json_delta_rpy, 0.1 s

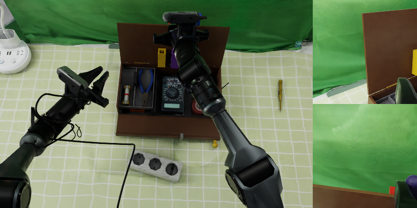R 606 -2 277, 90 22 -37, 21 -98 -6, 14. L 473 193 205, 84 -52 -14, -52 -85 0, 23. Camera 11 9 1027, 42 3 -91, 7 -100 0

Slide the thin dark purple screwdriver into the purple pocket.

{"right": {"grip": 0.00}}
